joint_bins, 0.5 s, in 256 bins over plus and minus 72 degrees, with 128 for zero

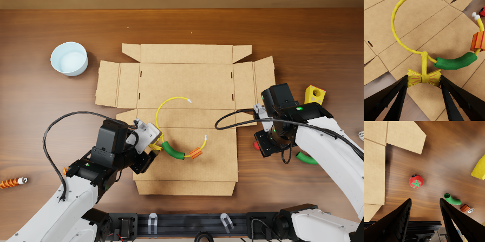R joints 11 83 47 -54 10 -8, 221 -234 77, 3 -17 -99, 32 -93 17, 54. L joints -17 63 19 -13 17 20, 219 123 64, 40 -46 -80, -70 -71 6, 61. Camera 65 30 788, 30 0 -95, -1 -100 0

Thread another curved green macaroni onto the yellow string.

118 118 122 129 130 151 148 128 128 128 128 128 128 137
